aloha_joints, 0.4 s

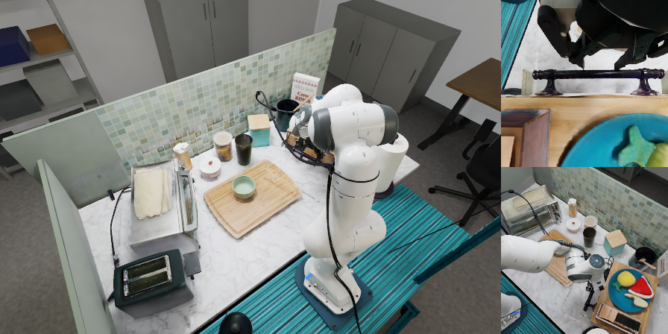R joints -19 14 -17 -129 7 140 34, 434 -317 79, -1 -1 -100, 96 27 -2, 78. Camera -148 445 1100, 54 -37 -76, -57 -82 0
[-0.329, 0.253, -0.304, -2.245, 0.117, 2.450, 0.588, 0.88]

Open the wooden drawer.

[-0.346, 0.275, -0.303, -2.204, 0.146, 2.433, 0.547, 0.87]
